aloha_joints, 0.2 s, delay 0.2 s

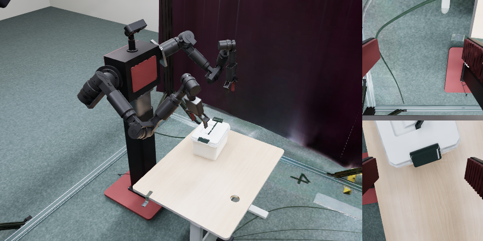R joints -34 70 86 -94 62 118 -20, 459 -75 281, 2 37 -93, 98 -20 -5, 86. L joints 50 71 -96 -114 -47 142 -49, 383 466 193, 3 0 -100, 1 -100 0, 86. Camera 1195 -1370 1320, -46 69 -56, 83 55 0
[0.870, 1.242, -1.677, -1.983, -0.820, 2.484, -0.863, 1.00, -0.592, 1.230, 1.503, -1.636, 1.090, 2.066, -0.349, 1.00]

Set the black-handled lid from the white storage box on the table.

[0.870, 1.242, -1.677, -1.983, -0.820, 2.484, -0.863, 1.00, -0.470, 1.358, 1.385, -1.381, 1.051, 1.914, -0.656, 1.00]
